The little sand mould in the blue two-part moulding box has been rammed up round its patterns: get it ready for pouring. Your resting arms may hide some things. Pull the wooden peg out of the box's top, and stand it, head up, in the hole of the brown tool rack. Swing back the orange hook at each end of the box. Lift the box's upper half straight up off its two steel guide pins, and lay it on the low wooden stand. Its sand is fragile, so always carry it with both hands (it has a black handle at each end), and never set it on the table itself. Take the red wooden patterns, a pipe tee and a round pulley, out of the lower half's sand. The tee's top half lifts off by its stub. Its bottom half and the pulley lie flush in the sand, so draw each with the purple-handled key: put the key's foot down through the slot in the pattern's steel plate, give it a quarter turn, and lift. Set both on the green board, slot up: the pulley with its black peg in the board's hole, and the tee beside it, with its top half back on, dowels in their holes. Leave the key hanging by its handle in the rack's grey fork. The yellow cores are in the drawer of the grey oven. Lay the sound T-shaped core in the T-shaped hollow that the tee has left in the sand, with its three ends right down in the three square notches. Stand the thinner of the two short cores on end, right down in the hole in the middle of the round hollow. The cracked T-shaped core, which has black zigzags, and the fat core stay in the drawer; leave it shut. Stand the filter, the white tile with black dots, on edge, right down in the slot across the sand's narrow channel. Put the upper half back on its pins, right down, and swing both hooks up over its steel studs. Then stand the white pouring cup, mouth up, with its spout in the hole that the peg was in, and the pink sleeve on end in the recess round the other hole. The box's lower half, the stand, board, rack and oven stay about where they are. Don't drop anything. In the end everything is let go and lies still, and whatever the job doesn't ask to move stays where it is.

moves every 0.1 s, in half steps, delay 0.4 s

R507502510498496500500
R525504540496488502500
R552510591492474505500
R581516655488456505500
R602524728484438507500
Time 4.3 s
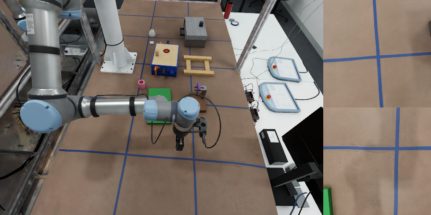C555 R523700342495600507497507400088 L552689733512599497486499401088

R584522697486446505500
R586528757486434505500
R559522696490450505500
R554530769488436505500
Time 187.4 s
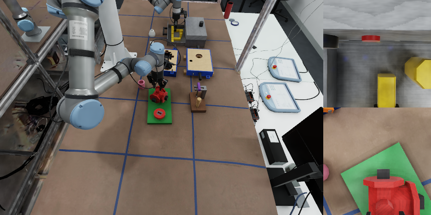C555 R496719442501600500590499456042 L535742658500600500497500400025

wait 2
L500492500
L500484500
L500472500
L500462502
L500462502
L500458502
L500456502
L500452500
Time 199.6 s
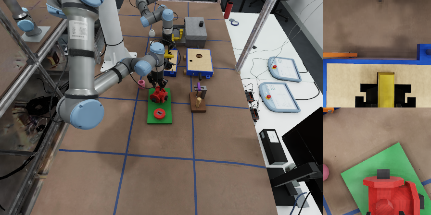C555 R496719442501600500590499456042 L512729555500600500599500490031

L500452498
L500450498
L502450498
L502450498
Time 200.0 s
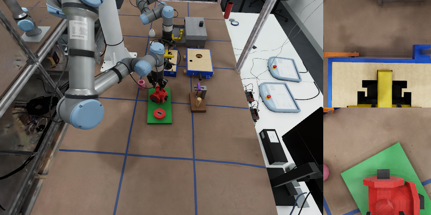C555 R496719442501600500590499456042 L512723555500600500599500490031

L502450498
L502448498
L500450498
L500462498
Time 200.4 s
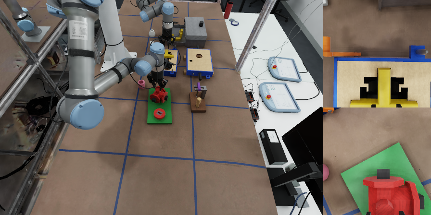C555 R496719442501600500590499456042 L512718555500600500599500490031

L500474500
L502486500
L502492500
L502496498
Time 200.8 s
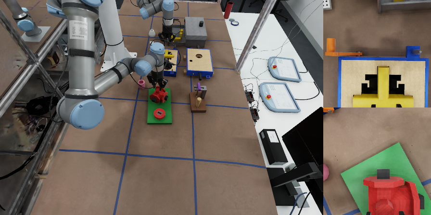C555 R496719442501600500590499456042 L512712555500600500599500490031

hold
hold
hold
hold
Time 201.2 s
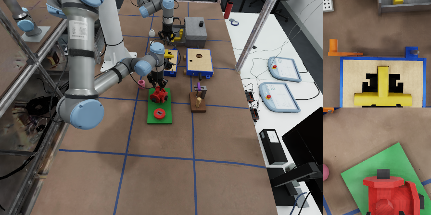C555 R496719442501600500590499456042 L512710555500600500599500490031

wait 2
L502502504500502500500
L507506512500506500500
L516510523500514498500
L525518538500522498500
L534524556500532496500
L543528571502542496500
L552532587502550494500
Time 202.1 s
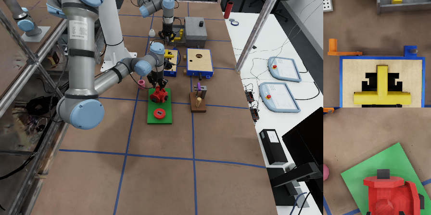C555 R496719442501600500590499456042 L513710555500600499599500488031

L559534600502558494500
L564536612501566492500
L567536626501570492500
L567536636503576492500
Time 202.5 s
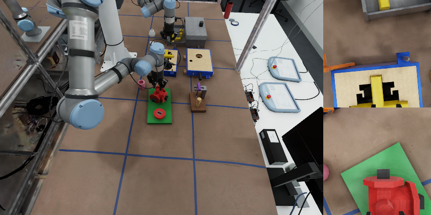C555 R496719442501600500590499456042 L517713562502600500597498474031

L568534644503578490500
L566530652505582490500
L563526656507582489500
L559524658507582489500
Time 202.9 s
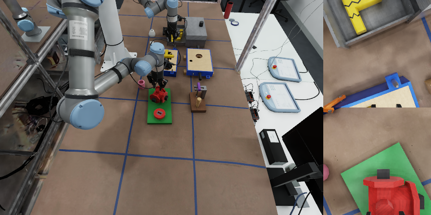C555 R496719442501600500590499456042 L525717576505600499586496449031

L555520659509582489500
L549516657509580489500
L542512651509578491500
L536508646509574491500
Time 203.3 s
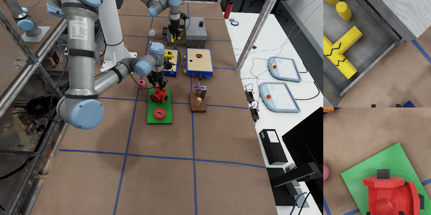C555 R496719442501600500590499456042 L533721594509600499563494423031

L529504636509568491500
L524502623509562491500
L519500609508554493500
L514500593508546493500
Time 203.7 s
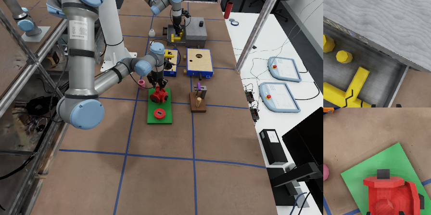C555 R496719442501600500590499456042 L539723612513599500534495406031

L511498575506536496500
L506498554504526496500
L502498534504516498500
L501500520502510498500
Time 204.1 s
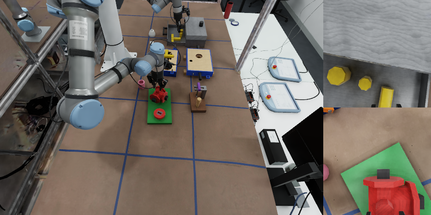C555 R496719442501600500590499456042 L542723627516599500510498400031

L501500510
L500500506
hold
hold
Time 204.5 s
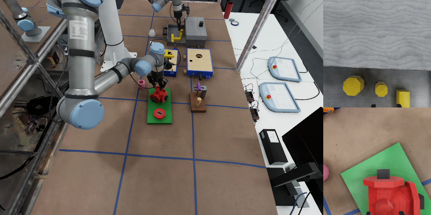C555 R496719442501600500590499456042 L543723633517599500499500400031

hold
hold
hold
hold
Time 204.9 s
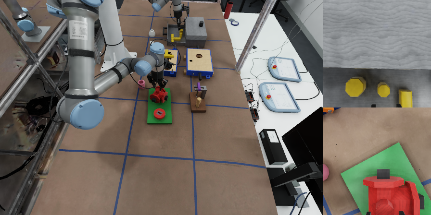C555 R496719442501600500590499456042 L543723633518598500498500400031

L506510500500500502511
L514520499500500502511
L520528499500500502511
L522534499500500500511
L522538499500500500506
L520540499
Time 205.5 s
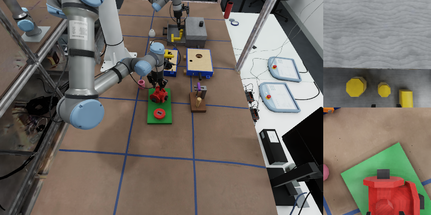C555 R496719442501600500590499456042 L543724634518598500498500400031

L518544499
L514546497
L510546497
L508540497
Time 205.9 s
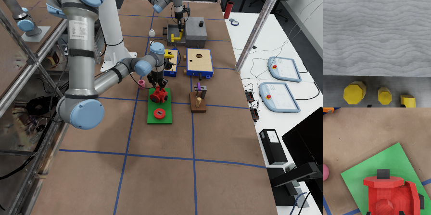C555 R496719442501600500590499456042 L546728634517598500498500400042

L504532498
L504526498
L502522498
L502516498
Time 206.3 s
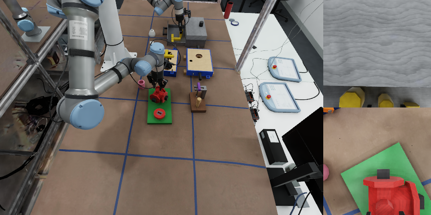C555 R496719442501600500590499456042 L548733634518598500498500400042

L500510498
L500506498500500500460
L498504498500500500460
L498504500500500500460
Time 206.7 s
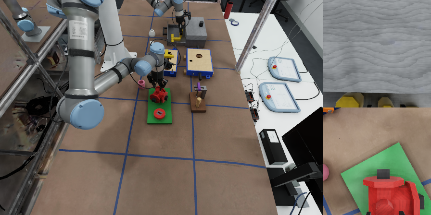C555 R496719442501600500590499456042 L548735634518598500498500400042

hold
L500502500500500500465
L500500500500500500478
L500500500500500500478
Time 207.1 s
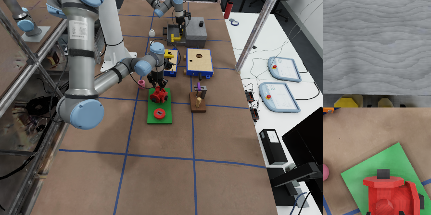C555 R496719442501600500590499456042 L548736633518598500498500400035

L500500502500500502478
hold
hold
hold
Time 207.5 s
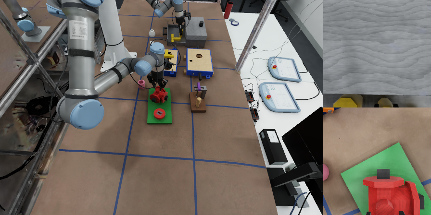C555 R496719442501600500590499456042 L548736633518598500498500400023

hold
L498492502
L498484502
L498472502
L500460500
L502454502
L502450502
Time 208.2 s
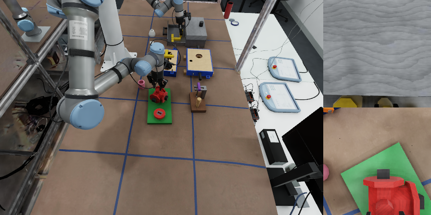C555 R496719442501600500590499456042 L548736633517599500498500400023

L502448502
L500452502
L500452502
L500452502
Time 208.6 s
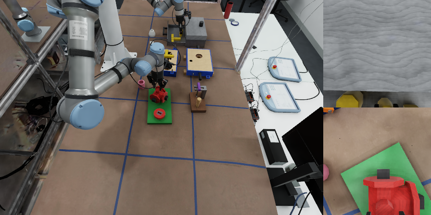C555 R496719442501600500590499456042 L548732633517599500498500400023

L500450502
L500448502
L500448502
L500452502
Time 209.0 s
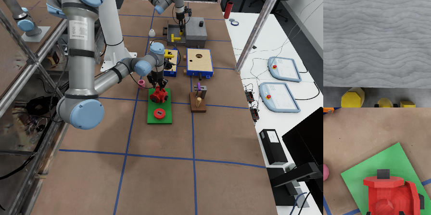C555 R496719442501600500590499456042 L548726633517599500498500400023

L500464502
L500476502
L500484502
L500490504
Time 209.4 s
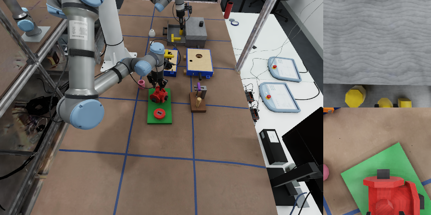C555 R496719442501600500590499456042 L548721633517599500498500400023

L500494502
hold
hold
hold
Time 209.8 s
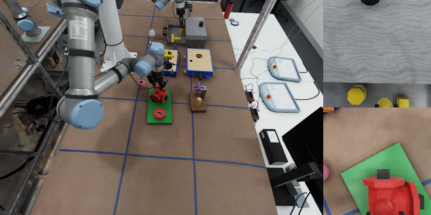C555 R496719442501600500590499456042 L548718633517599500498500400023

hold
hold
L503504482500504500490
L504512434500516500490
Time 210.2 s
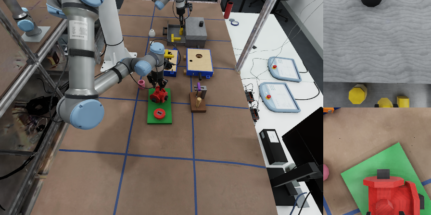C555 R496719442501600500590499456042 L548717633517599500498500400023

L500522358502532500490
L488528266504552500490
L488524292502544500490
L467520228502558500490
L470512292502544502490
L445506225502556502490
L451502287502544502490
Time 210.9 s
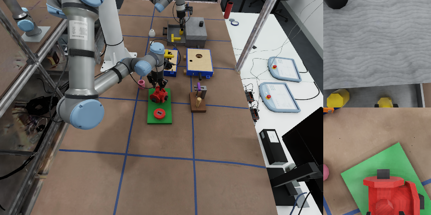C555 R496719442501600500590499456042 L548720615517599498484501401023

L421492221500558500490
L433490284500544500490
L401474228498556500490
L420478291498542500490
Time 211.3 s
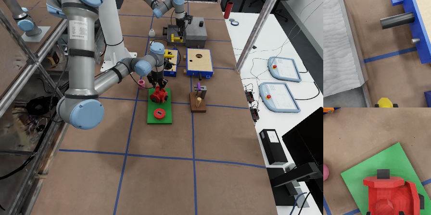C555 R496719442501600500590499456042 L544721586516599495463501407023

L391462251498552500490
L413468311498538500490
L394454291498544500490
L388448297498542500490
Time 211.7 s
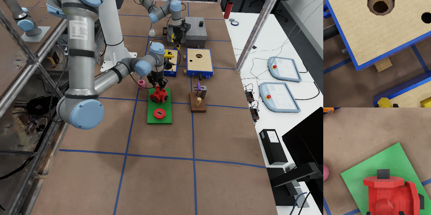C555 R496719442501600500590499456042 L535720557514599492445501417023

L400450324498538498490
L425462373498528498490
L453474421498518500490
L473486458500510500490
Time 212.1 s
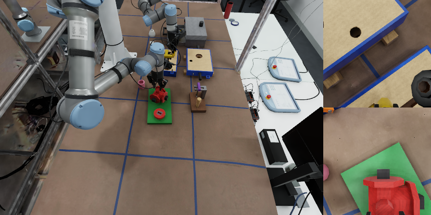C555 R496719442501600500590499456042 L523715532512599489431500428023

L487492479
L491496491
L496498494
L498500496
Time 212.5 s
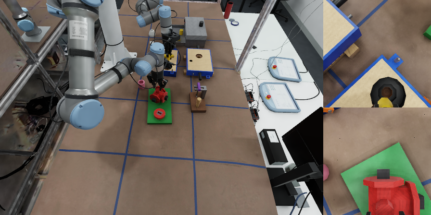C555 R496719442501600500590499456042 L515711517511598486423500436023

hold
hold
hold
hold
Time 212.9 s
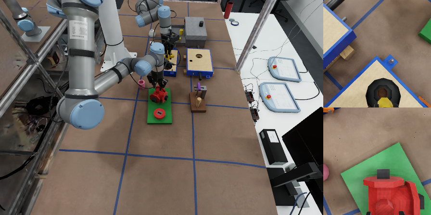C555 R496719442501600500590499456042 L514710516511598487422500437023

hold
L500510502
L500522502
L500532502
L500540504
L500544504
L500546502
L498548502
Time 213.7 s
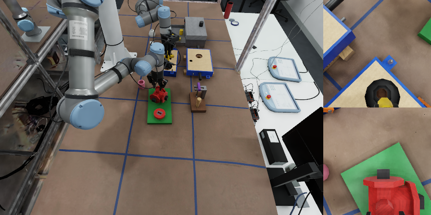C555 R496719442501600500590499456042 L514712516511598487422500437023

L498548502
L498548502
L500546504
L500536504
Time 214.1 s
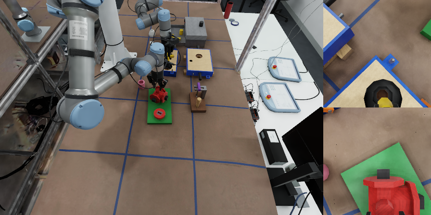C555 R496719442501600500590499456042 L514717516511598487422500437023

L500534504
L500532502
L500530502
L500530502
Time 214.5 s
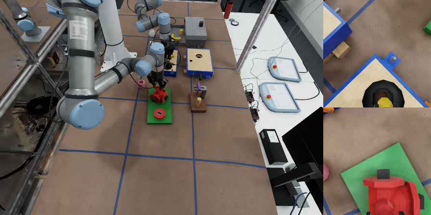C555 R496719442501600500590499456042 L514722516511598487422500437023

L500528502
L498528502
L498526504
L498520504
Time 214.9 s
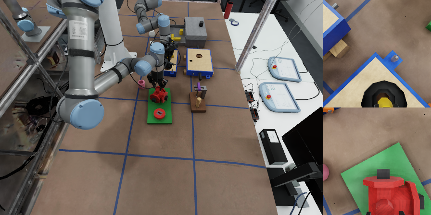C555 R496719442501600500590499456042 L514725516511598487422500437023

L500518504
L500516502
L500516502
L500516502
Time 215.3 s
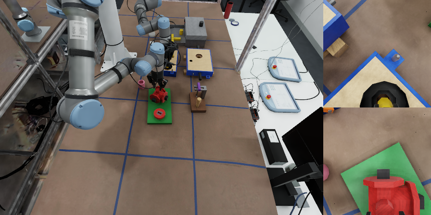C555 R496719442501600500590499456042 L514728516511598487422500437023

L500516502
L500514502
L500514502
L498510504
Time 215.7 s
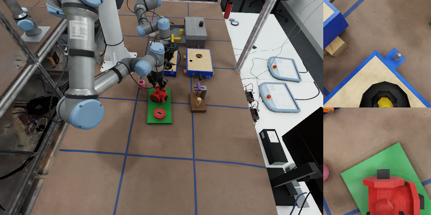C555 R496719442501600500590499456042 L514730516511598487422500437023

L498510504
L498510504
L500510502
L500510502
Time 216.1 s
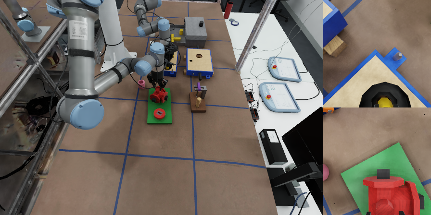C555 R496719442501600500590499456042 L514731516511598487422500437023

L500510502
L500508502
L500508502
L500508502
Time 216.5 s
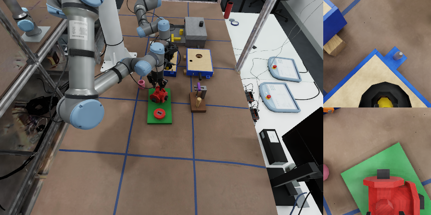C555 R496719442501600500590499456042 L514732516511598487422500437023

L500508502
L500510502
L498510502
L498508502
